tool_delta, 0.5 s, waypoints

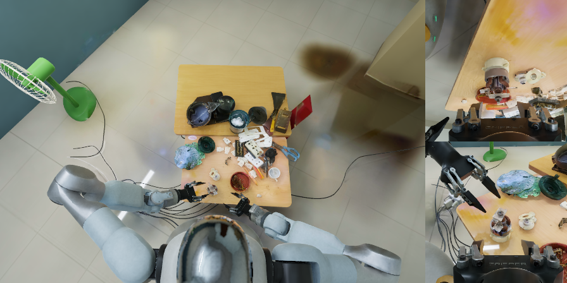R 72 1242 175, -61 65 46, 60 0 80, 62. L -35 1255 226, 77 57 29, -35 0 94, 57. Camera 1354, 0 93 36, 100 0 0

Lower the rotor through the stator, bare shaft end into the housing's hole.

R500500500500500500499 L482500461500500500514
